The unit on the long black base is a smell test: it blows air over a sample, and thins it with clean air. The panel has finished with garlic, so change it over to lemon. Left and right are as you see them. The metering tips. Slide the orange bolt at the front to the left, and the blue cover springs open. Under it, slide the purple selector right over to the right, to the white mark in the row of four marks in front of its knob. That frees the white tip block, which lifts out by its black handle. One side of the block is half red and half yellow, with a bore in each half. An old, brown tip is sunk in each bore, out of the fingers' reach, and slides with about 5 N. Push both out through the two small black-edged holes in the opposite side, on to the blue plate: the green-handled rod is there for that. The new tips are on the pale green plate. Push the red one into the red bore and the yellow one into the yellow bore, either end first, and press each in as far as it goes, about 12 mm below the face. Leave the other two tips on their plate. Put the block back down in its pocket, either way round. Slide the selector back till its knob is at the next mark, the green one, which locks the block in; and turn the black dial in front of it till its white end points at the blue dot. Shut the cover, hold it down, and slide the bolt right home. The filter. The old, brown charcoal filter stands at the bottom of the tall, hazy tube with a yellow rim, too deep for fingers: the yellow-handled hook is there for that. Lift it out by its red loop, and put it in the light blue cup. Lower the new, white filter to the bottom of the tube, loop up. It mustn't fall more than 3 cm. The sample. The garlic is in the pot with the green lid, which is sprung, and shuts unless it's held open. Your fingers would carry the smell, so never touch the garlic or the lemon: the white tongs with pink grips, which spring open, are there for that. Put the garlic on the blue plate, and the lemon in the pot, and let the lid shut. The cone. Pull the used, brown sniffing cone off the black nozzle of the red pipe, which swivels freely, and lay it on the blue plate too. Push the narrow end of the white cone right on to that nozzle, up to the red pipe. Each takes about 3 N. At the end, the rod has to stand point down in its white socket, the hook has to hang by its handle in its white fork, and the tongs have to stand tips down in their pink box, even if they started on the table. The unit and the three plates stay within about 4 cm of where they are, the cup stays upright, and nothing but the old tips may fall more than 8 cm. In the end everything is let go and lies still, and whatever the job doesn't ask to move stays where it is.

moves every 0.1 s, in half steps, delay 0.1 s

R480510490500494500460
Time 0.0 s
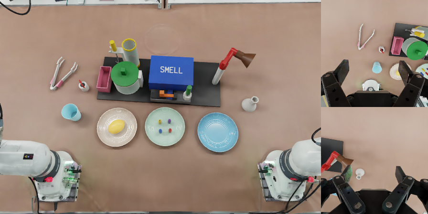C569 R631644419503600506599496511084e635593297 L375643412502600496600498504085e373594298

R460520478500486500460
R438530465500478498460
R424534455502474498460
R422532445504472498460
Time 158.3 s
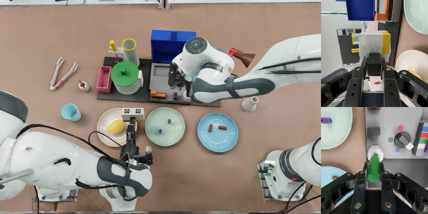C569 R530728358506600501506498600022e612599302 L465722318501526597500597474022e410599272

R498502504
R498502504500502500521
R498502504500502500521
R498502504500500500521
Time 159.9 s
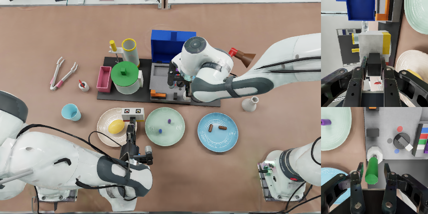C569 R529726359506600502507498600042e613599301 L465722318500526597500597474022e410599272

R540404502
R554396500
R566392501
R558416497
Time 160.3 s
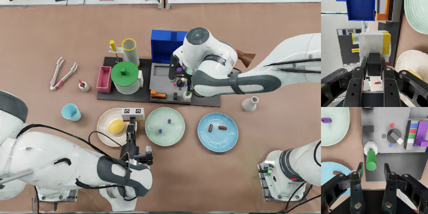C569 R534714362507600503508497600042e616596296 L465722318500526597500597474022e410599272

R566426501
R572436501496498502500
R574446501494500504500
R580442509494510506460
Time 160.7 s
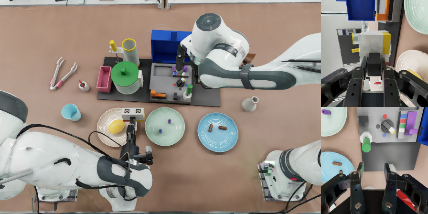C569 R540706365508600503509497600042e620594291 L465722318500526597500597474022e410599272

R582440515494522508460
R564452505494518506460
R548464502494524508475 L500480522490500500490
R532476500492532510490 L502462544480502500490
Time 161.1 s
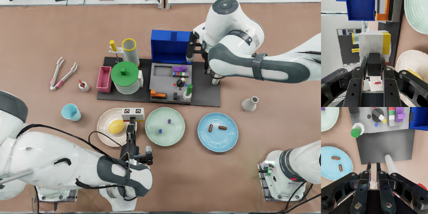C569 R548699370506600501519498598001e623593288 L465722318500526597500597474022e408598272

R522484496494530510500 L502458548478502500490
R520484502492538510500 L503442566470504500490
R518480506492544512500 L503434576466506498490
R512480502494534510500 L497446558472508498490
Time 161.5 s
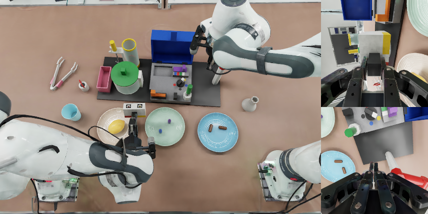C569 R550698372502600498537501593000e624592288 L468718326498538592500592462022e400595273

R512480508494538512500 L501452562470510498490
R510480510494542512500 L509460564468512498490
R510478516492550514500 L525476570460512498490
R510478522492554514500 L535482578458512498490
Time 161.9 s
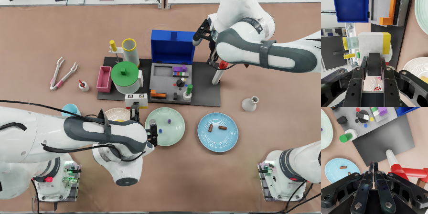C569 R552697376498600496558504582000e624592288 L470714337500555583500583445022e388592275

R508478526492556516500 L547486582456510498490
R506480526492556516500 L555488580456508498490
R504482528494556516500 L563490577456508496490
R504484530494556516500 L569494577456508496490
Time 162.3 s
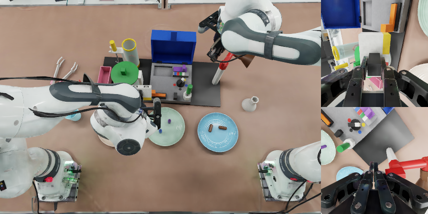C569 R554694381492600496578509562000e625592289 L476712349501572569499569428022e386592279

R502484532494556516500 L573502577456508496490
R502484532494556518500 L577508581456508496490
R500486534494556518500 L581510585456510496490
R500486536494556518500 L583508589458510496490
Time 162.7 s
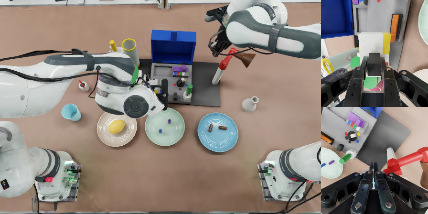C569 R556693385486599497590514541000e626592290 L482713358501586552499552414022e390593284

R502488542494556518500 L583506593460510494490
R500492550492554520500 L581504597462508494490
R499498566492552522500 L573508603466508494490
R499506582494548524500 L565512605468506496490
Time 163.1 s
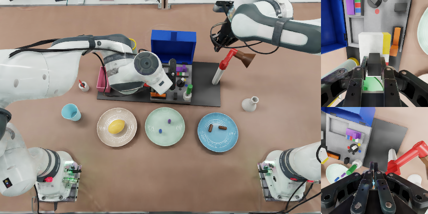C569 R557692393479598500597521512000e626593293 L491715371503596529496529404022e400598294

R497514594494540526500 L555520606472506496490
R495520600494532526500 L549526606474504496490
R491524602496522526500 L541530608476504496490
R489526604498514526500 L533532610478504496490
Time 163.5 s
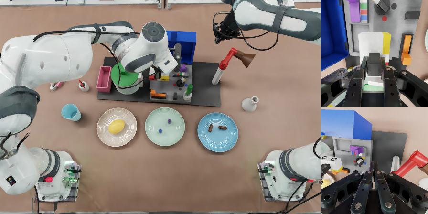C569 R558695406470595502595530495000e626596301 L495720383503599514495514401022e408606305

R487526604500506526500 L529536604482504494490
R487526604500500526500 L527538598484502494490
R489526604502498524500 L525540572490502494490
R491524606502498524500 L526540552494502494490
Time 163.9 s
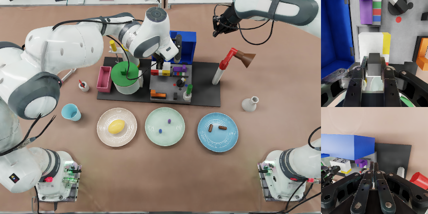C569 R558700420462592502592538492000e625601312 L496728394503600506494506400022e413614314

R489524606504498526500 L524536532498502494490
R489522606504498526500 L520530522
R477528600504498526500 L516512520500500494490
R465534594504496524500 L514498524502500492490
